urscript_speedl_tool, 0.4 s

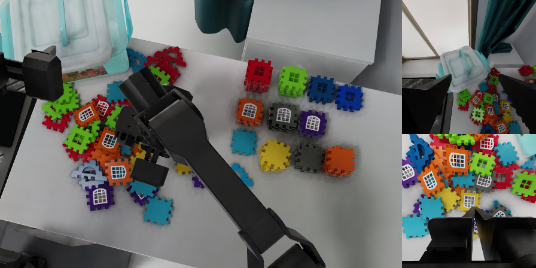R -89 736 183, -24 96 15, 30 -7 95, 0. L -267 503 268, 18 62 76, 97 1 -23, 86. Camera 785, 0 97 25, 100 0 0

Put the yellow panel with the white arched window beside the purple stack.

speedl(in_tool([0.004, -0.011, 0.007, -0.17, -0.10, 0.72]), a=5) # right
rq_move(255) # right
speedl(in_tool([0.000, 0.000, 0.000, 0.00, 0.00, 0.00]), a=5) # left
rq_move(0) # left
